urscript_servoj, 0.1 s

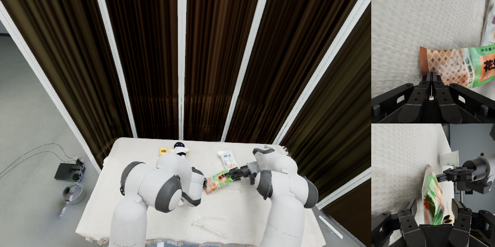R joints -15 51 -4 -94 56 86 78, 540 -204 59, -24 92 -31, 1 32 95, 56. L joints -12 29 -19 -127 -105 164 9, 481 -56 33, 22 -57 -79, 28 -74 62, 1. Camera -45 60 1150, 70 3 -72, 6 -100 3
servoj([-0.2569, 0.8954, -0.0635, -1.6403, 0.9731, 1.5039, 1.3541]) # right
rq_move(87) # right
servoj([-0.2016, 0.5080, -0.3393, -2.2180, -1.8297, 2.8669, 0.1536]) # left
rq_move(251) # left

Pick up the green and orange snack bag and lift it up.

servoj([-0.2378, 0.8562, -0.0579, -1.7192, 1.0152, 1.5753, 1.3396]) # right
rq_move(170) # right
servoj([-0.2027, 0.5123, -0.3401, -2.2202, -1.8249, 2.8674, 0.1494]) # left
rq_move(255) # left
